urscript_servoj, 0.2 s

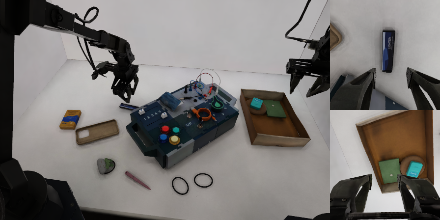R joints -11 19 5 0 60 -1, 446 -369 160, 8 -1 -100, 18 98 1, 44. L joints -10 35 2 0 53 -93, 452 203 66, 0 -1 -100, 99 -16 0, 41. Camera -95 -9 586, 68 10 -72, 14 -99 0
servoj([-0.1915, 0.3254, 0.0901, -0.0007, 1.0497, -0.0133]) # right
rq_move(96) # right
servoj([-0.1690, 0.6026, 0.0354, -0.0063, 0.9192, -1.6286]) # left
rq_move(105) # left

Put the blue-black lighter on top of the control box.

rq_move(92) # right
servoj([-0.1653, 0.6048, 0.0400, -0.0040, 0.9146, -1.6278]) # left
rq_move(102) # left
